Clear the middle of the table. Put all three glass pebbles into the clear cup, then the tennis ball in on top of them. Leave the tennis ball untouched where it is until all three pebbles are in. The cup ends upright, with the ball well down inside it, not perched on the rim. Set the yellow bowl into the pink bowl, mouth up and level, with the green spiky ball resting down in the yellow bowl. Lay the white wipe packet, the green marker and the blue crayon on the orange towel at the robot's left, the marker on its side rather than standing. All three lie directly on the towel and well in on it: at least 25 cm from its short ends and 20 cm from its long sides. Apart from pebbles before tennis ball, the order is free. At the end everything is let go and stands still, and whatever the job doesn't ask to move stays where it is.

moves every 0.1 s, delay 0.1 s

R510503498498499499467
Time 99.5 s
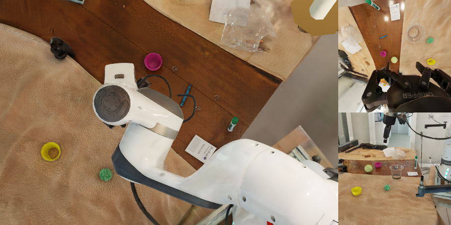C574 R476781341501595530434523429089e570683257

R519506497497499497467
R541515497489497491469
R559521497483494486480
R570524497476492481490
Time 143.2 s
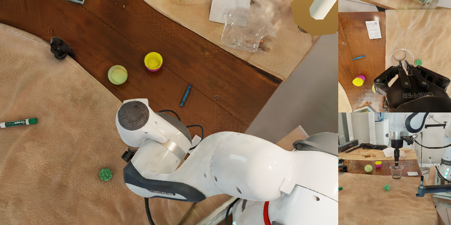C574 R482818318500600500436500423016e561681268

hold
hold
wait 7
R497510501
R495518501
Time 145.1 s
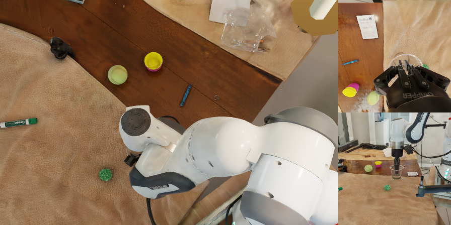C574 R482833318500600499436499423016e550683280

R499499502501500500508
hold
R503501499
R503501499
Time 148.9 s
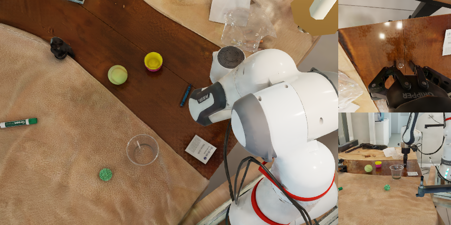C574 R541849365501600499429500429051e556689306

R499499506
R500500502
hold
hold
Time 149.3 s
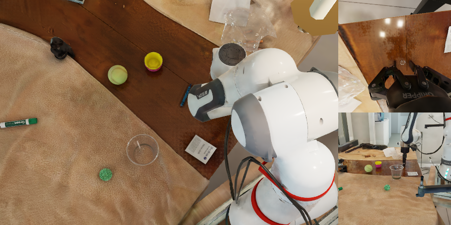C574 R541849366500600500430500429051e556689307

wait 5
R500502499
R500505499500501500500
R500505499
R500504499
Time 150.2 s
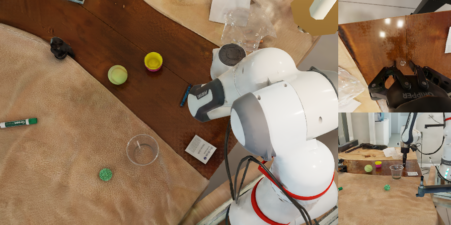C574 R541850366500600500430500429051e556689307

R500502499
hold
R500500500500500500460
R500500500500500500460
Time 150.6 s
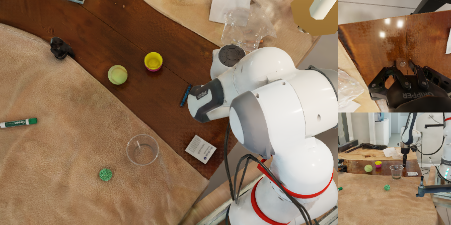C574 R541850366500600500430500429049e555690308

R500500500500500500460
R502502499499501499463
R503500498499501499473e500499499
R503500497499501499482
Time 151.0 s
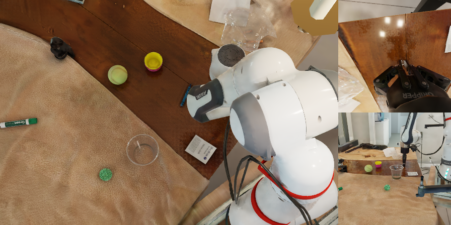C574 R540850366500600500430500429018e555689307

R503500497499501499482
R503500497499501499482
R503500497
R503500497
R503500497
R503500497
R502493492
R502485488
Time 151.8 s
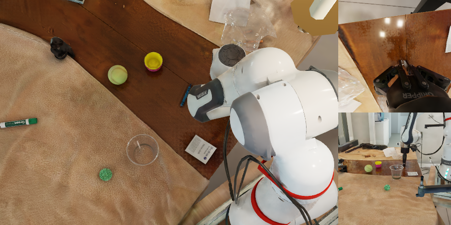C574 R541850366500600500429500429018e555689307

R490471476499501500490
R478457467500503500490
R462444459501507501490
R452436455502510501490
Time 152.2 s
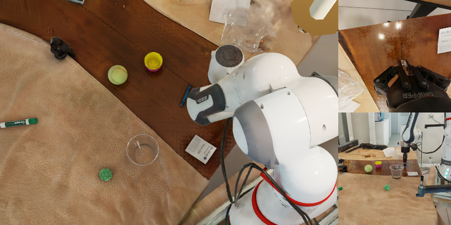C574 R537844360501600497426499432018e557686298

R448434452503513501490
R448435451503514501490
R449438452503516500490
R450441452503518500490
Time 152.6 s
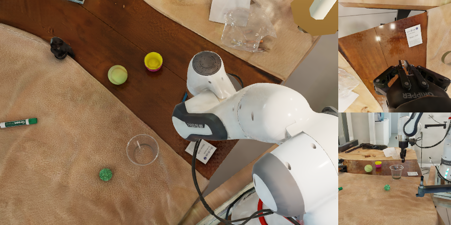C574 R520828347501600497418500443018e563682278

R449443453503519501490
R447445453503520502490
R444449454502520502490
R440452454502519502490
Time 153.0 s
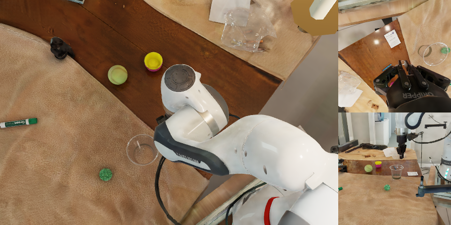C574 R507815336502600499409501458018e569681264

R437467457501517501490
R436481460500515501490
R447507467499512501490
R458530474498510500490
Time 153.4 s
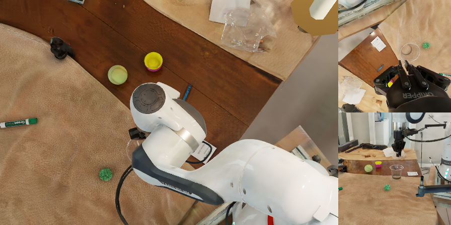C574 R488806322501600502403501475018e569682259

R474539483498508501490
R484540489497505501490
R491528495498503501490
R494515498
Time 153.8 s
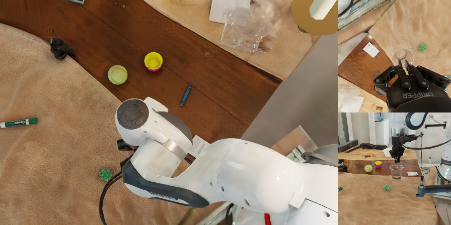C574 R483815318502600500402501480018e563681264

R494506500
R494500501
R494498501
R494498501
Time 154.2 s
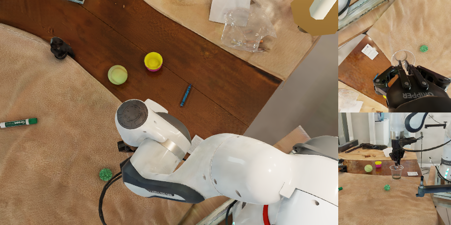C574 R483818317502600499402501481018e561681267

R496498501
R497499501
R499499501
R499499500
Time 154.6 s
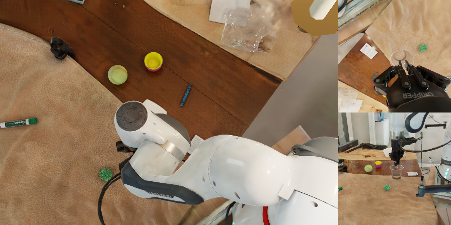C574 R482818318501600500402501481018e560681266

hold
hold
hold
hold
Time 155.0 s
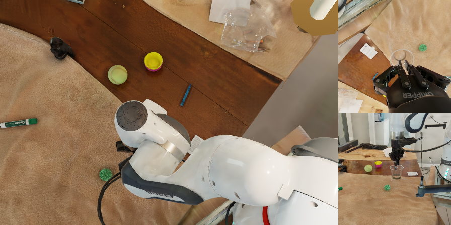C574 R482818318501600500402500482018e560681267

hold
R498507500
R495516500
R496531499
R499546499
R504547499
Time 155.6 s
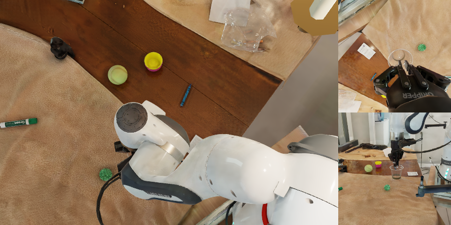C574 R480821318499600501402499482018e558681269

R507542499
R505529499
R504517500
R502509500500499499514
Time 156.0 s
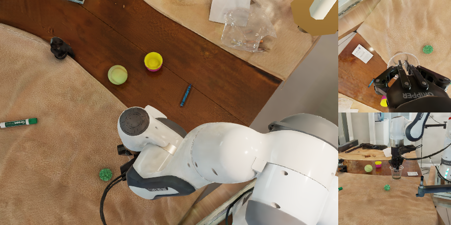C574 R481831317499600499402499482018e552682277

R502505500501499499506
R502504500501499499506
R502504500
R502504500
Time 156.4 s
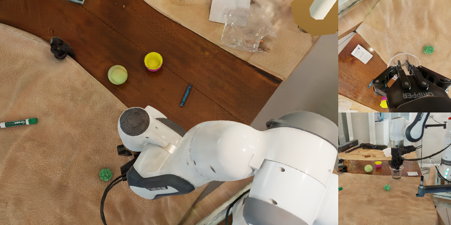C574 R481831317499600499402499482024e551682278

R502504500
R502504500
R502502500
hold
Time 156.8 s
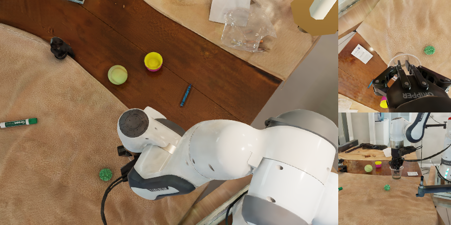C574 R481832317500600500402500481024e551683278

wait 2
R503492500
R505485500
R507475499
R510466499
R513449503
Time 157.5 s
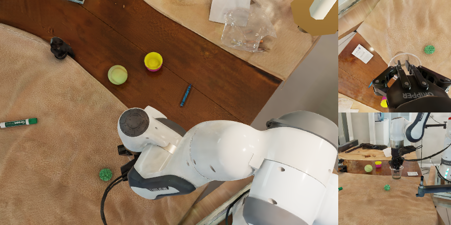C574 R482831318500600500402500483024e552682277

R515436506500501500500
R519437520500505501506
R522441531499508502506
R527465548498513502505
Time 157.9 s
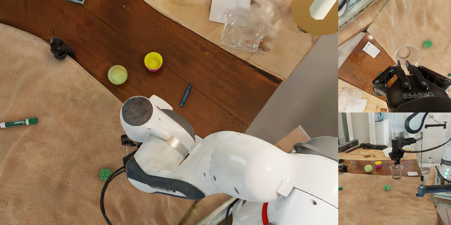C574 R487815325501600502401502488030e561681266

R531486561497517502500
R535509569496521501500
R536523573496522500500
R533537573497523500500
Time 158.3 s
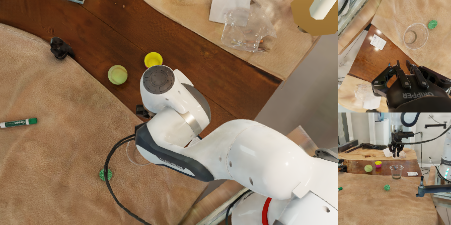C574 R498812341500600503400500507030e563681266

R530546571497524500500
R526558563497523501500
R523566557497521501500
R516571541497515501500
